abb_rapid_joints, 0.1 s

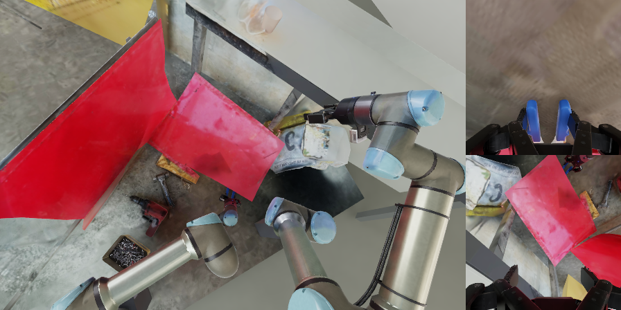R joints 45 -127 111 -96 -70 -41, 377 -459 863, 48 1 -88, -1 100 1, 88. L joints 4 4 74 -193 -69 -37, 274 -280 19, 38 -36 -85, 69 73 0, 59. Camera 228 62 1422, 20 -32 -93, -43 -88 21
T_ROB_R: MoveAbsJ [45.2,-126.7,111.0,-95.9,-70.2,-40.5], vmax, fine, tool0;
T_ROB_R: g_MoveTo 87.6;
T_ROB_L: MoveAbsJ [3.8,3.8,74.4,-193.0,-69.5,-37.5], vmax, fine, tool0;
T_ROB_L: g_MoveTo 58.8;

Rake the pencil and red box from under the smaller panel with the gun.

T_ROB_L: MoveAbsJ [1.3,2.7,74.6,-187.5,-64.6,-49.8], vmax, fine, tool0;
T_ROB_L: g_MoveTo 19.8;
